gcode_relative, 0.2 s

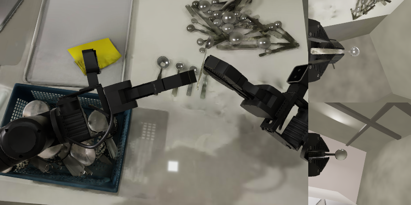R 432 -61 256, 40 85 33, 33 21 -92, 10. L 396 -12 255, 40 -91 -9, -29 -22 93, 38. Camera 154 39 782, 33 3 -95, 8 -100 0

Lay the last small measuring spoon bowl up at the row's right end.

T1 G91 G1 X-1.1 Y2.4 Z1.5 A1.0 B2.3 C-1.5 S0.0
T2 G91 G1 X-0.2 Y-2.4 Z0.2 A0.1 B0.2 C-0.4 S37.5
